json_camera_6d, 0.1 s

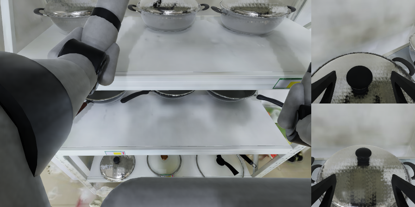R 385 -365 463, 0 -58 81, 100 1 0, 75. L 50 -443 550, 49 -43 76, 86 37 -35, 76. Base. Camera 244, 0 -70 -72
{"right": {"position": [0.385, -0.365, 0.463], "rotation": [0.006, -0.815, -0.580, 1.000, 0.006, 0.001], "gripper": 0.075}, "left": {"position": [0.050, -0.443, 0.550], "rotation": [0.126, -0.822, -0.555, 0.862, 0.368, -0.349], "gripper": 0.076}, "base": [0.000, 0.000, 0.000]}

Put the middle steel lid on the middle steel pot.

{"right": {"position": [0.385, -0.365, 0.463], "rotation": [0.005, -0.815, -0.579, 1.000, 0.005, 0.002], "gripper": 0.077}, "left": {"position": [0.036, -0.429, 0.517], "rotation": [0.118, -0.802, -0.585, 0.859, 0.378, -0.345], "gripper": 0.077}, "base": [0.000, 0.000, 0.000]}
